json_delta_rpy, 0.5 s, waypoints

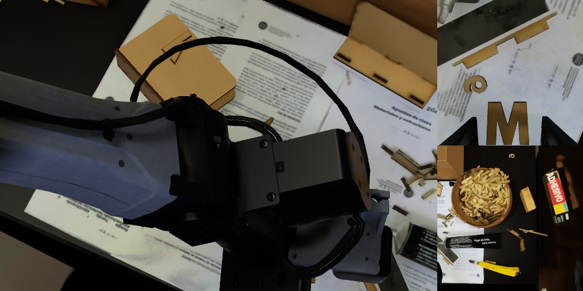R 273 -315 300, 45 2 -89, 3 -100 -1, 98. L 191 -59 15, 12 -32 -94, -94 -34 -1, 49. Camera -24 -92 809, 34 16 -93, 42 -91 -1

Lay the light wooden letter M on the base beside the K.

{"left": {"position": {"x": -1.6, "y": 1.6, "z": -2.8}, "rotation": {"roll": 0.6, "pitch": 0.7, "yaw": -0.1}, "grip": 0.31}}
